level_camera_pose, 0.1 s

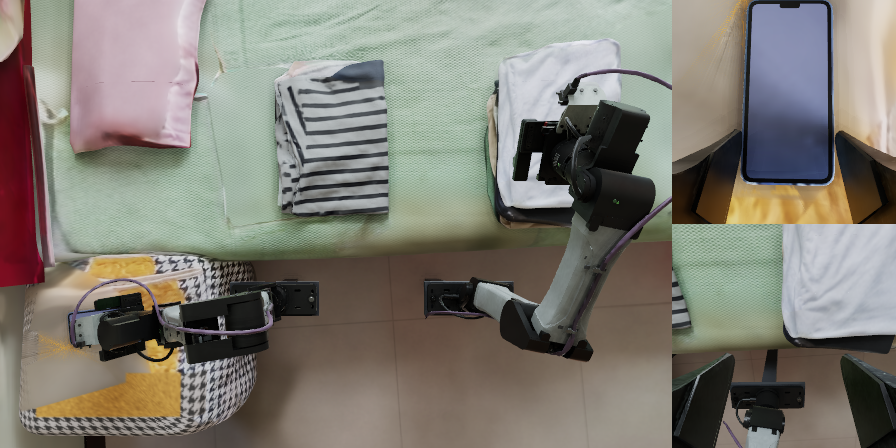R 362 840 161, 1 87 50, 100 -1 0, 87. L -495 1122 -165, -82 56 -11, -14 0 99, 77. Camera 1138, 0 100 6, 100 0 0
R591710290501587550600499500087 L376781209418556489486500599077

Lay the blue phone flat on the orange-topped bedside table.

L376780209416554491488499599060
